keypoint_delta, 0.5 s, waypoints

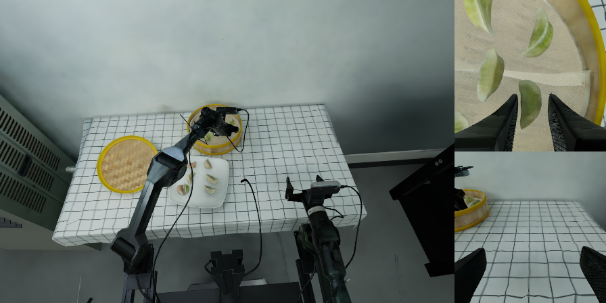R 257 758 376, -5 27 96, 100 -1 6, 99. L -19 860 668, 21 91 36, 97 -15 -20, 30. Camera 916, -1 83 55, 100 2 0

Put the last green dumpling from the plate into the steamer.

R500500500 L486431474488504498496503490
